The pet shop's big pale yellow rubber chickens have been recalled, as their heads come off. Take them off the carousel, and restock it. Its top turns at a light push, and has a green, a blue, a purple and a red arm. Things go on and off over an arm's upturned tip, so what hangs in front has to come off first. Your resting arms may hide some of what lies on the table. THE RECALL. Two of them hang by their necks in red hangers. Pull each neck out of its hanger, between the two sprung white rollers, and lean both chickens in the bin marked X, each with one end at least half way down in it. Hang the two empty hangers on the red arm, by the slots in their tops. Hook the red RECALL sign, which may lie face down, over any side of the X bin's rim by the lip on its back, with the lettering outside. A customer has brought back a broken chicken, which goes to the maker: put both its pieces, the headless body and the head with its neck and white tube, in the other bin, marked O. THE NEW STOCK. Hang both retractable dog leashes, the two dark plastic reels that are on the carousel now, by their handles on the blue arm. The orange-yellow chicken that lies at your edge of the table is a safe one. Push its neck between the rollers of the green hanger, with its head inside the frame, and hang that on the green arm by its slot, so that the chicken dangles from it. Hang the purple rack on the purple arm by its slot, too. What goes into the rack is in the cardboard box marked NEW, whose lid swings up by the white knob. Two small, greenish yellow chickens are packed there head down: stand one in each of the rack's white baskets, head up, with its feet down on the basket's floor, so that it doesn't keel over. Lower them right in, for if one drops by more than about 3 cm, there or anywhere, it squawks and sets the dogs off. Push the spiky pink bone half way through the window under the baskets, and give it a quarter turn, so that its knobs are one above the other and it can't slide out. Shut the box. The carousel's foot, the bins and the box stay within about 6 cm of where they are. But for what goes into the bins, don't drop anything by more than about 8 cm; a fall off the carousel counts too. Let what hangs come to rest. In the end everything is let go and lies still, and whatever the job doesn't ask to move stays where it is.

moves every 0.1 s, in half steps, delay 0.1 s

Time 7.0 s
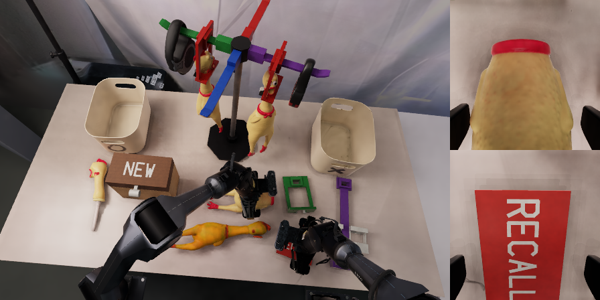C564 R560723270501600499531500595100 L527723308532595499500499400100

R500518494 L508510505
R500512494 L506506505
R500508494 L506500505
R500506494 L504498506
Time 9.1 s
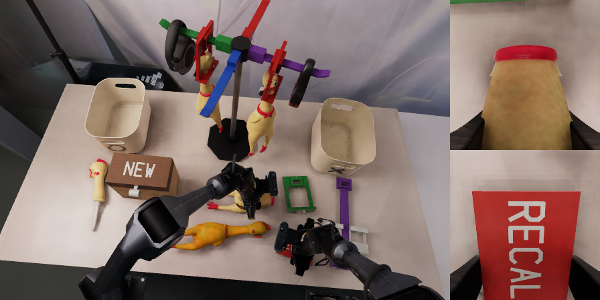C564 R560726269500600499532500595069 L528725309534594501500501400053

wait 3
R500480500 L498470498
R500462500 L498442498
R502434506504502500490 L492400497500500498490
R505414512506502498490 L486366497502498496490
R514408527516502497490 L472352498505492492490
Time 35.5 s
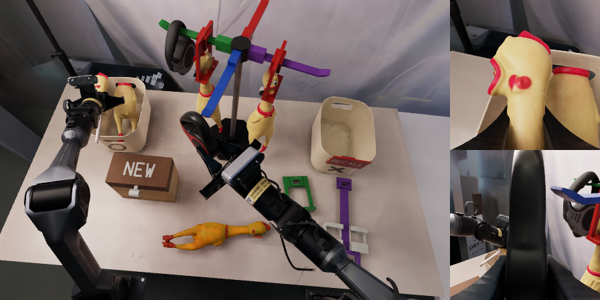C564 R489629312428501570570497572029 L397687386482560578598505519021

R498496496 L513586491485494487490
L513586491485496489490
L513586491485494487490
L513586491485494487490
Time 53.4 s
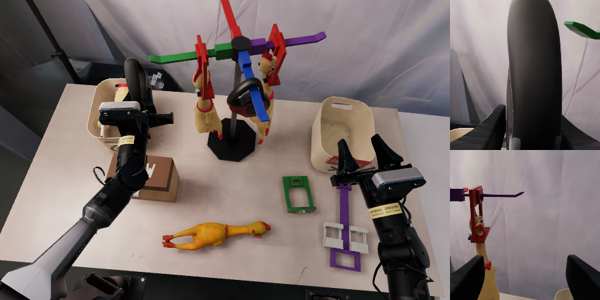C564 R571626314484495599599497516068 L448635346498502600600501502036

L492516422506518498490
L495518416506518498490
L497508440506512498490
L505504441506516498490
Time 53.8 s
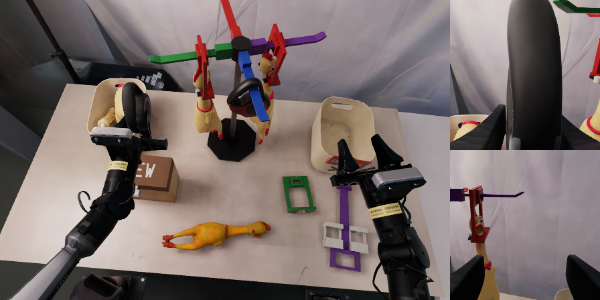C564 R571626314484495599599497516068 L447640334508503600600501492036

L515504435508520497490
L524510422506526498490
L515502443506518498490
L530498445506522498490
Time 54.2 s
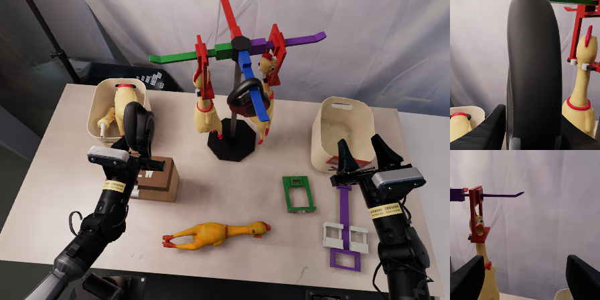C564 R571626314484495599599497516068 L450644324520503598598501480036

L541494442508526495490
L545494440508528495490
L555492439506532496490
L563488441506534496490
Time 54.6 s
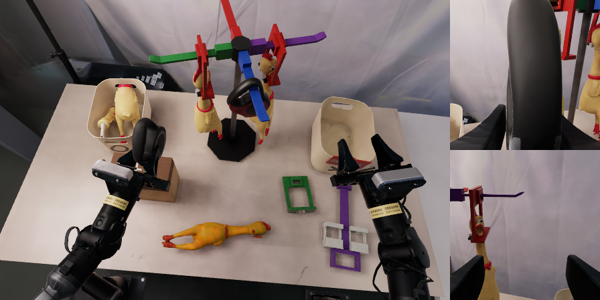C564 R571626314484495599599497516068 L457646316534503594594501466036

L558486449506532496490
L562484451506532496490
L566484448506534496490
L560482453506532496490
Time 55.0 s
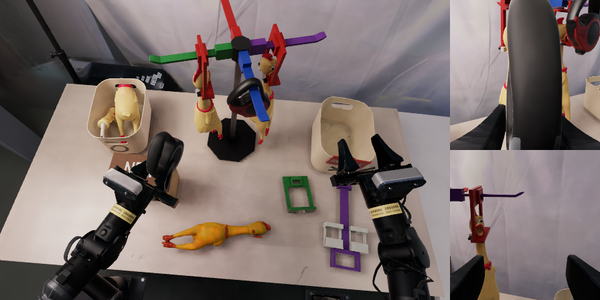C564 R571626314484495599599497516068 L468646309551503586586501449036

L564480453505532494490
L570480450505536494490
L565478457505532492490
L571470462505534492490
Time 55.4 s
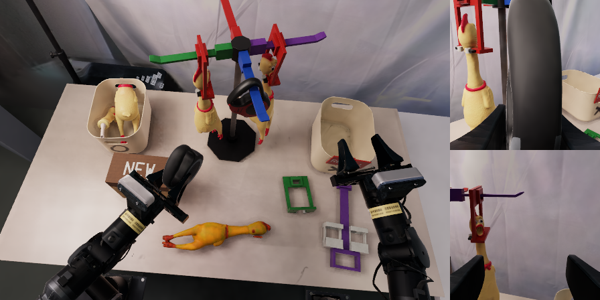C564 R571626314484495599599497516068 L478647302565505576576502435036

L579462465505536492490
L580458467505534490490
L584452475505534490490
L587448483505532490490
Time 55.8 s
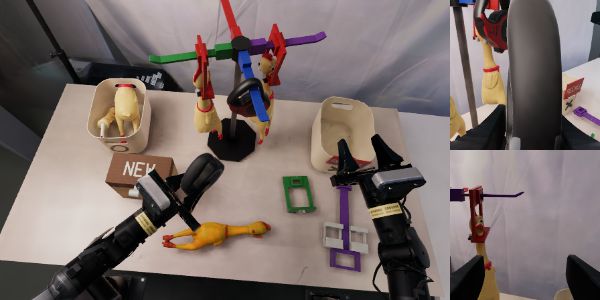C564 R571626314484495599599497516068 L490645298577505564564502423036

L589444489503534488490
L563454487505526490490
L560450495503522490490
L565446505503522492490
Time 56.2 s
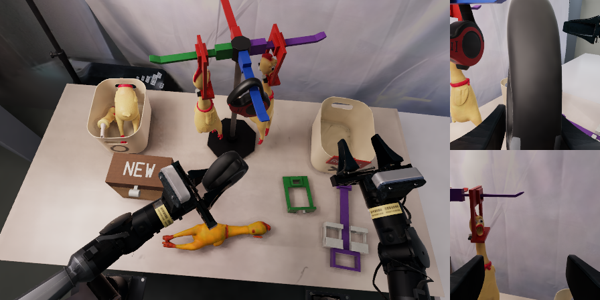C564 R571626314484495599599497516068 L503640299585504553553502415036

L577438512503524490490
L556448503503520490490
L551452506501518492490
L547454508501516492490
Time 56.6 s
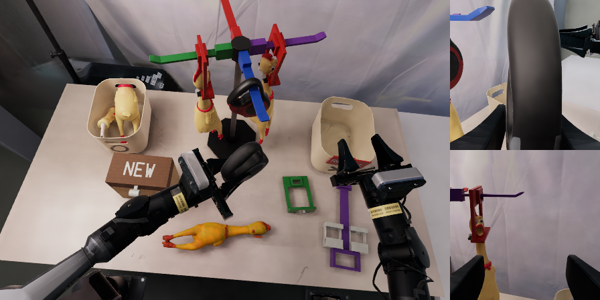C564 R571626314484495599599497516068 L511636302589503546546502411036

L547454512501516492490
L539456509501516492490
L526464504501512492490
L513470507499508492490
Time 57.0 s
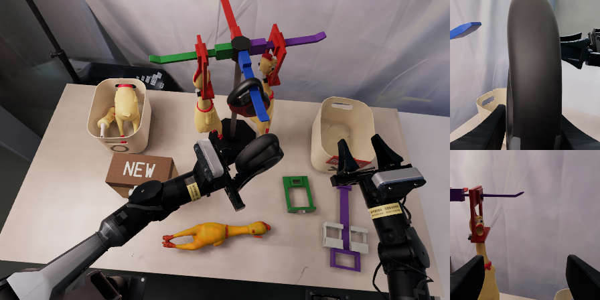C564 R571626314484495599599497516068 L519632305592503540540502408036

L503474510499506492490
L499476514501504492490
L497476512501504492490
L499476510502504494490
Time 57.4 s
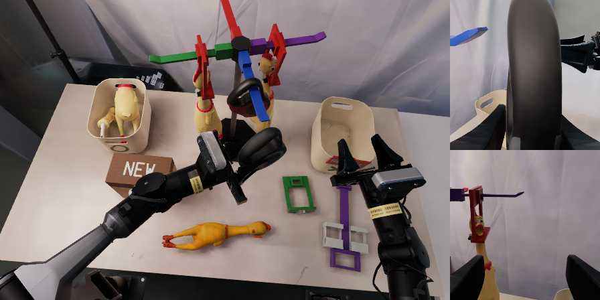C564 R571626314484495599599497516068 L519632308592503539539501408036

L499476510502506494490
L499476508502506494490
L498476504501504492490
L500476498499504492490
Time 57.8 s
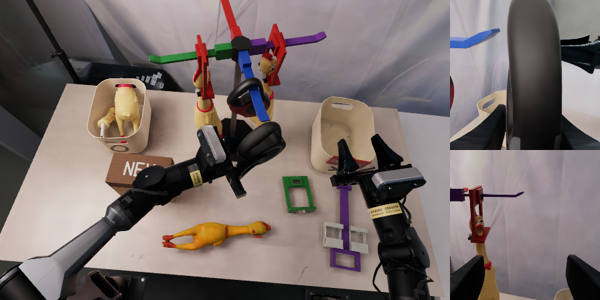C564 R571626314484495599599497516068 L519632311592503538538502408036

L500476494499504492490
L499476492501504492490
L499476492501504492490
L499476492501504492490
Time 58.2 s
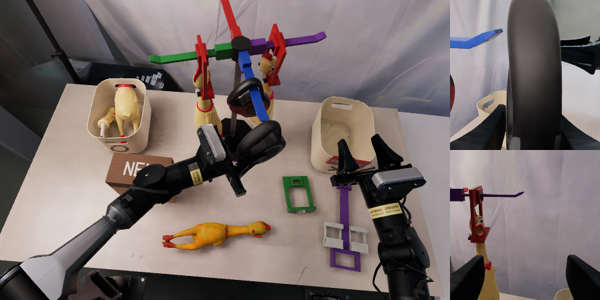C564 R571626314484495599599497516068 L519632311593503538538501407036

L498480494502502494490
L498484496
L498490498
L498492498
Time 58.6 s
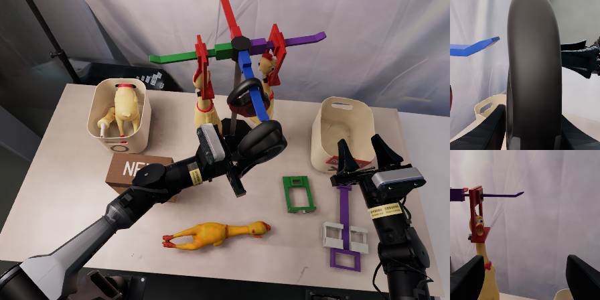C564 R571626314484495599599497516068 L519630310593501537537501407036

L498494498
L498494498
hold
hold
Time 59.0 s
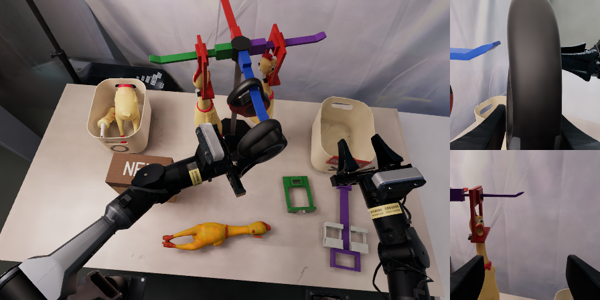C564 R571626314484495599599497516068 L519629310593500537537501407036

hold
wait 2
L497502512498502500490
L492504525498504500490
L491506537
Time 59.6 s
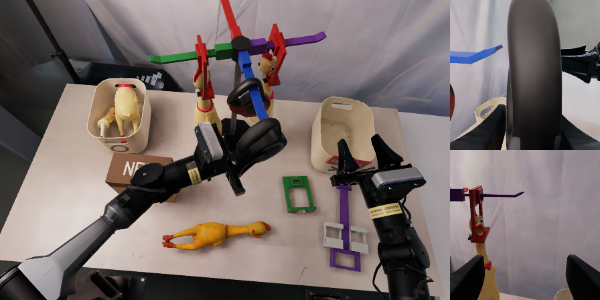C564 R571626314484495599599497516068 L518628311593498536536501407036

L493516543
L494522549
L494524549
L497522536
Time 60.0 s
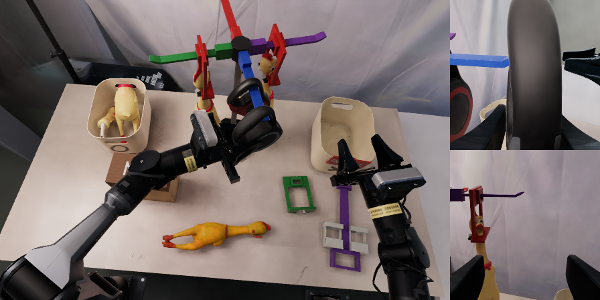C564 R571626314484495599599497516068 L516628319593499536536501407036

L499520532
L500518528
L498518526
L498518524
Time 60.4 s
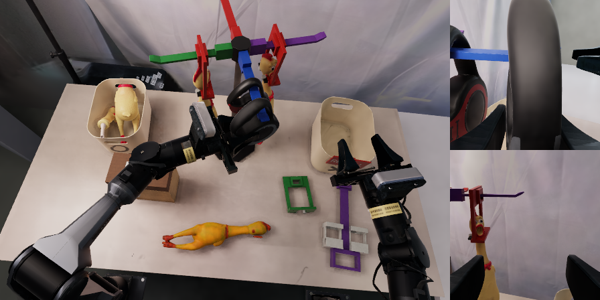C564 R571626314484495599599497516068 L515630323594499535535501406036

L500518520
L501522514
L503526508
L502530506
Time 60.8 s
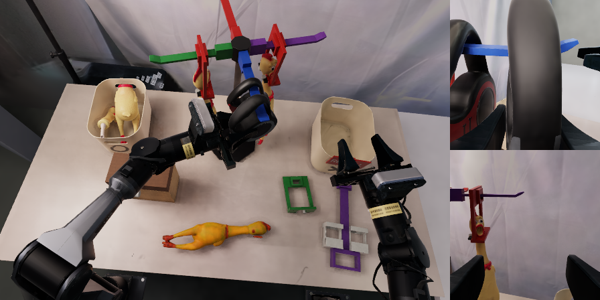C564 R571626314484495599599497516068 L515631325594499535535500406036

L502528506
L502524506
L500522506
L500518506
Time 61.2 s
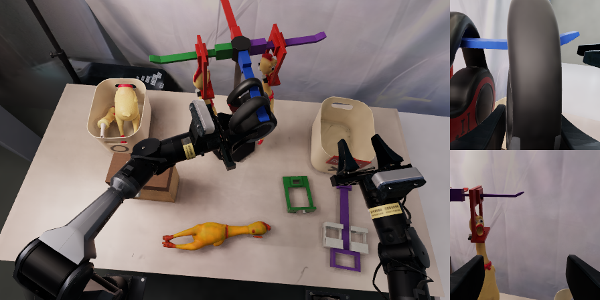C564 R571626314484495599599497516068 L515632325594499535535501406036

L500518506
L502518506
L502516504
L500512502
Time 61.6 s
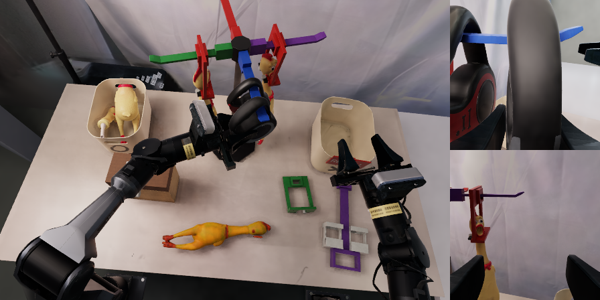C564 R571626314484495599599497516068 L515633326594500535535500406036

L500506500
L500504500
hold
L500504500
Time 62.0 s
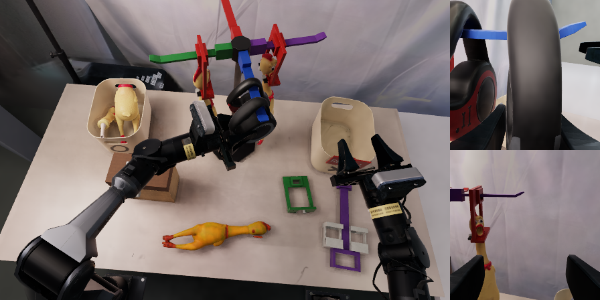C564 R571626314484495599599497516068 L515634326594499535535500406036

hold
R490498495500504500500 L500502500500500502526
R481496488500508498500 L500502500500500502526
R472496482494510498500 L488502495500500502523
R470496480488510501500 L473502490
R454496476476506500500 L455502484
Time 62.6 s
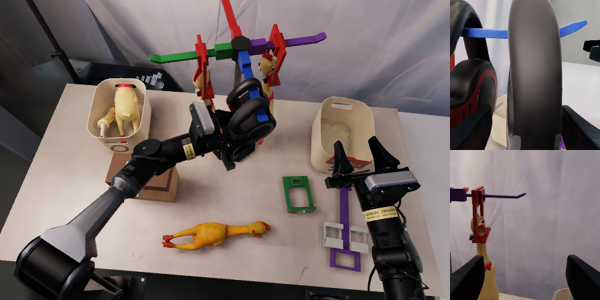C564 R567626311488497599599495512068 L513634326594500535535500406061

R439490471468502501500 L442502477
R425484468468498501500 L440504473
R421484470472498502500 L441508471
R428484476478500502500 L448510472
